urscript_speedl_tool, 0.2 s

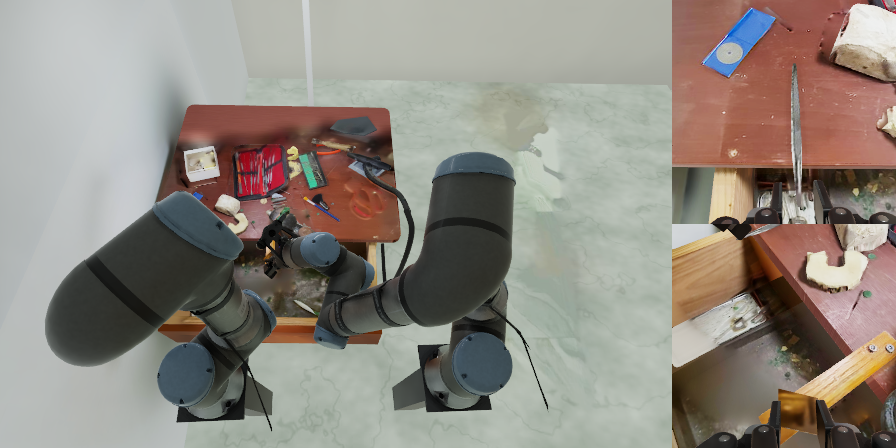R -168 982 435, -49 82 29, 51 0 86, 27. L -396 995 490, -1 88 47, 100 0 2, 25. Camera 1021, 1 87 49, 100 -2 0

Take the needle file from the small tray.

speedl(in_tool([-0.009, -0.004, 0.014, 0.00, 0.00, 0.00]), a=5) # right
rq_move(255) # right
speedl(in_tool([-0.001, -0.001, 0.015, 0.00, 0.00, 0.00]), a=5) # left
rq_move(185) # left
